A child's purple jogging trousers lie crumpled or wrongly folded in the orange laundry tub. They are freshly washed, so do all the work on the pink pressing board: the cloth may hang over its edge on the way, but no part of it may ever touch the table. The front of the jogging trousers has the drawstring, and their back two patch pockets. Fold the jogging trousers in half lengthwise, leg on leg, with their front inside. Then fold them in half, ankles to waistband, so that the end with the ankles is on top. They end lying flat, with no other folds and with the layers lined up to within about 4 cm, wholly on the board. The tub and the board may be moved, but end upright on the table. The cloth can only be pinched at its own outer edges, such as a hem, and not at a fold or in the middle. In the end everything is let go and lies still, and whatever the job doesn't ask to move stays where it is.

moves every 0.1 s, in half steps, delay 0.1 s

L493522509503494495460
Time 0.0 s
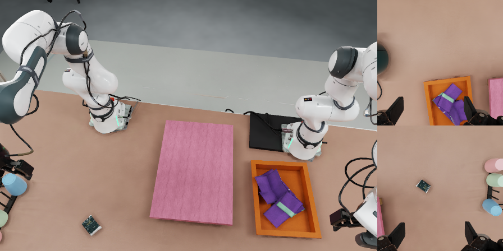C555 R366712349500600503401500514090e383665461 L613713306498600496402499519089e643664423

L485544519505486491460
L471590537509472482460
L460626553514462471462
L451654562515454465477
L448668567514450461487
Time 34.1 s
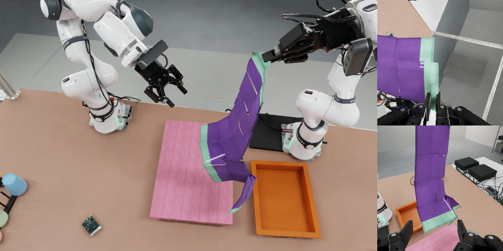C555 R495688407569553450441500419070e375676529 L542613375409541488465412468011e655663458

hold
hold
hold
hold
hold
hold
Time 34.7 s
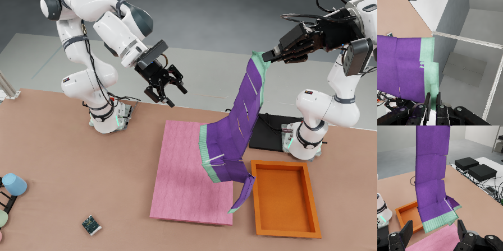C555 R495688407569553450441500419070e375676529 L542613375409541488465412468011e655663458

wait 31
R498504502507506495480
R499508504513512492480
R497516509525524482481
R498522512535532476500
R496528515546540468500
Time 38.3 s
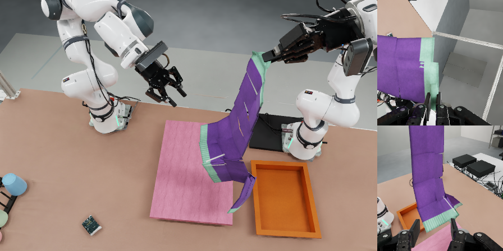C555 R495689408568553449436509424050e376677530 L542613375409541488465412468011e655663459

R495530517549544464500
R496534515553548461500
R498534514555548461500
R504540510555548461500
R509546507555548461500
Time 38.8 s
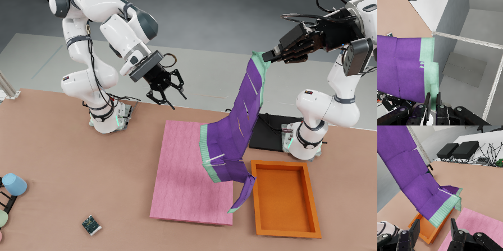C555 R494696410564556447423544453050e381680536 L542613375409541488465412468011e655663459

R516550501555548461500
R520552499553546461500
R520544499549542464500
R518536497543538467500
R516524499534530472500
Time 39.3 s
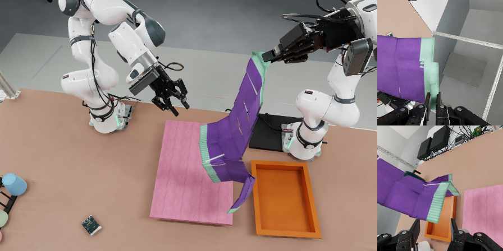C555 R496707409560560447428569496050e388683540 L542613375409541488465412468011e655663459

R516516501526522476500
R515506504518512483500
R511498504510506488500
R509492505505502491500
R511490506503500493500
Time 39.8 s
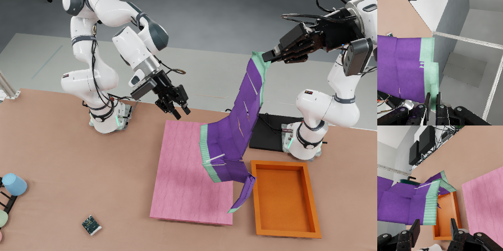C555 R497711409559561447435574514050e391684540 L542613375409541488465412468011e655663459

R511490506503500493500
R511490506503500493500
R509490505501500494500
R507490503
R505490503
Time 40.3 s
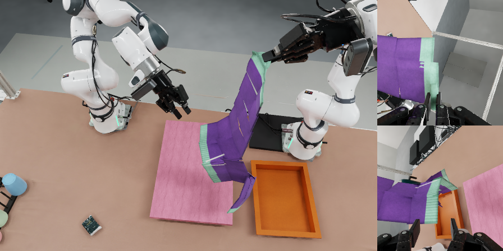C555 R498711409560561448437576515050e391684540 L542613375409541488465412468011e655663459

R504492501
R504494499
R502496500
hold
hold
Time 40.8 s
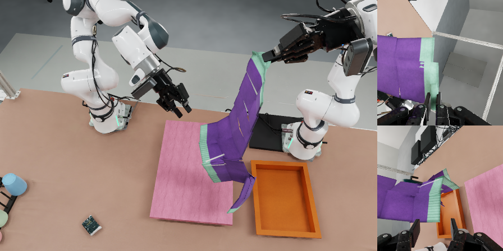C555 R498710410561560447437577515050e392684541 L542613375409541488465412468011e655663459

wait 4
R507508495
R513514490
R523526480
R532536471
R542548461
R550554456
R552550455504494501500
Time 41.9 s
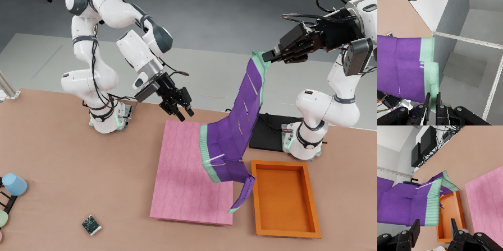C555 R501714407559559445438577515050e395683539 L542613375409541488465412468011e655663459

R550542460504494501500
R543530467504494499500
R538522474504494497500
R535520480504494497500
R532518483502494500500
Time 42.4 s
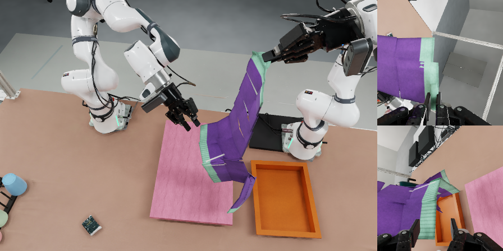C555 R507720401559560446437576516050e399677531 L542613375409541488465412468011e655663459

R530518485
R528516485
R526514486
R524512488
R521510491
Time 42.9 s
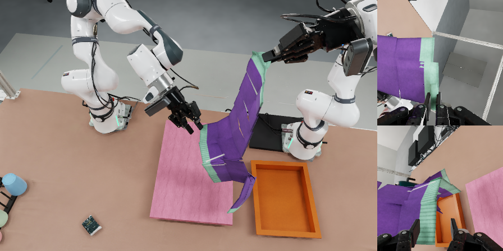C555 R509723400559560446437576516050e401675527 L542613375409541488465412468011e655663459

R517508493
R515506495
R515506495
R515506495
R514506496
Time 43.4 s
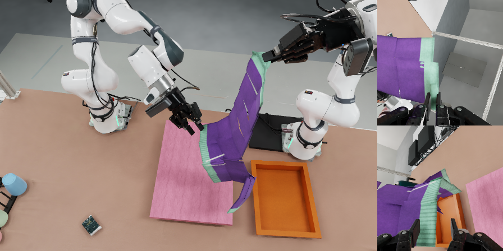C555 R510723399559560446437576515050e401674525 L542613375409541488465412468011e655663459

R512506498
R508504501
R505500503
R501498506
R499498506
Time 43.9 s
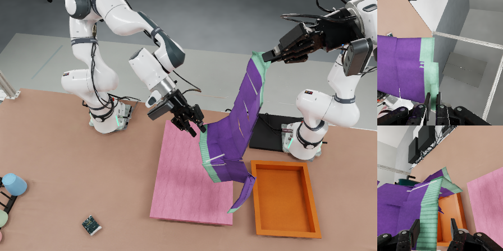C555 R512724398560560448437576515050e401672522 L542613375409541488465412468011e655663459

R497498505
R494498503
R492498501
R492498499
R492498499
R492500501
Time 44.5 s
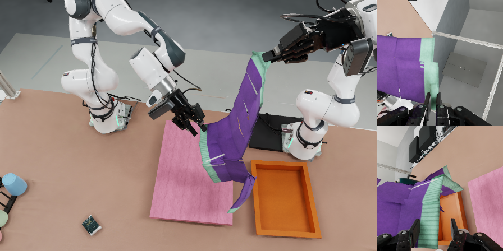C555 R512724398561560448437576514050e401672522 L542613375409541488465412468011e655663459

R492500501
R494502503
R494502503
R494502503500500500460
R494502503500500500460
R494502503500500500460
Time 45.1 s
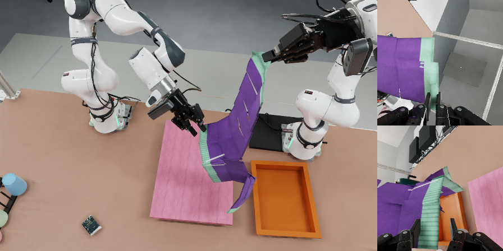C555 R512724398561560448437576515041e401672522 L542613375409541488465412468011e655663459

R496500503500500500467
R498500500498500500483
R498498500498500500487
R500500500500500500487
R500500500500500500487
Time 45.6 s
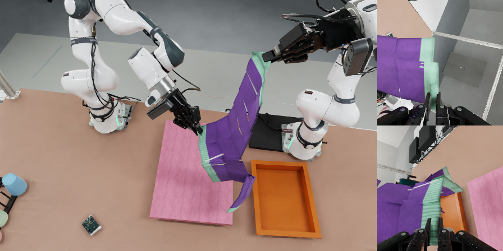C555 R511724399561560448437576515014e401672522 L542613375409541488465412468011e655663459

hold
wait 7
R498488498497492507490 L501500508500500498490
R496474499494484513490 L501500516499500496490
R491446497486468527490 L503500532498498490490
R489420496482456537490 L503500544500496488490
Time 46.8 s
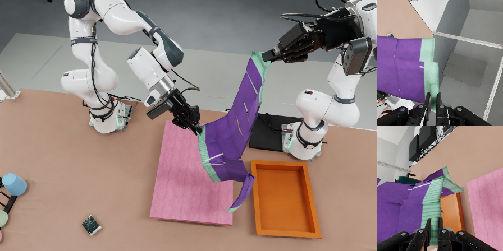C555 R511723399561561450434574511014e400672523 L542613376410542488464412469011e655663459

R487398494477446544490 L505496556501494484490
R486388490473442549490 L506492560501494484490
R484386486472438551490 L506490560501494484490
R485390482472438553490 L505488556501494484490
R486392476472438555490 L505490554501494482490
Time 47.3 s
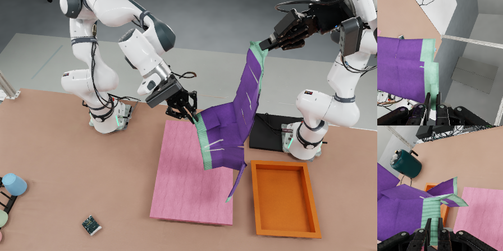C555 R507706401557572461418551474013e398671522 L543614387415550485456416468011e655664463

R491396467474438555490 L504490552501492482490
R493396459476438554490 L504492550501492482490
R492396453476436552490 L503492546501494484490
R491394447478436552490 L503496542499494484490
R491392445478436552490 L504500538499494484490
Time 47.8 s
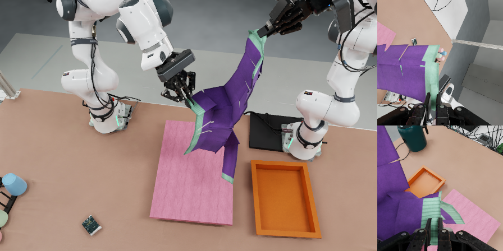C555 R502687403543584466425512435013e398668512 L543614399422560482448422466011e653664464

R487392443478438552490 L503506534501494484490
R487394443478438550490 L503508532501494484490
R480408440477438548490 L506530536501494484490
R474420437477438548490 L507548541501496484490
R471438436479442544490 L510598535504496485490
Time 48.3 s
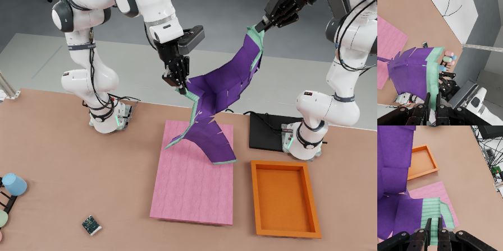C555 R497670402525591466461477411013e400663494 L544618407429568479441428465011e652665467

R472452440480444542490 L517644528504496487490
R474464441482448537490 L523682515504496487490
R473472446482450537490 L524700508503498491490
R471476446481452535490 L526706508501500494490
R467480447479452536490 L522704511502504498490
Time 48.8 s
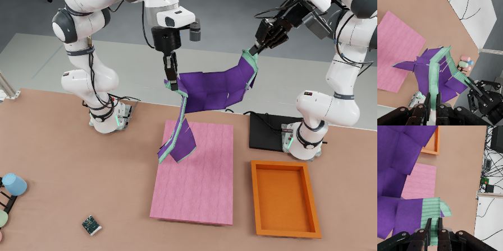C555 R490662398511591460504459409013e403663483 L545644411439576479434436461011e658670479

R463482447480454538490 L521700515504506497490
R457484446478454538490 L517696516504506499490
R451484449476456540490 L515690516504506499490
R445484450474456541490 L511684517504506501490
R446486452471462537490 L511666518502506502490
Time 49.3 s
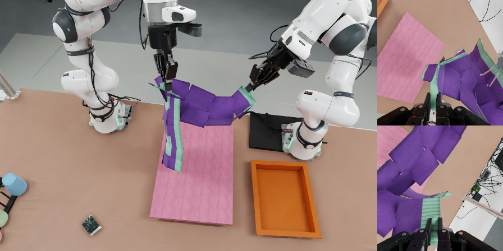C555 R485660395505588454544456422013e402663484 L549682411445581480429442459011e666682494

R448490454473466535490 L509648519502506502490
R455494457476474530490 L507610517501506504490
R459496460479482524490 L503582518501506506490
R469498460484490517490 L499542516501506506490
R474496462487498510490 L499518516503506506490
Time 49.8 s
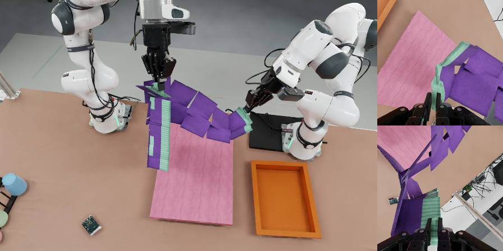C555 R480658393502584445567459439013e400663492 L551708411448583481428445459011e671689500

R474492462489502508490 L498506514503506506490
R474488462489504506490 L498502514503506506490
R476488461488504504490 L498502512503506506490
R476488461490504504490 L498502514503506504490
R479492469492504503490 L500500512503506504490
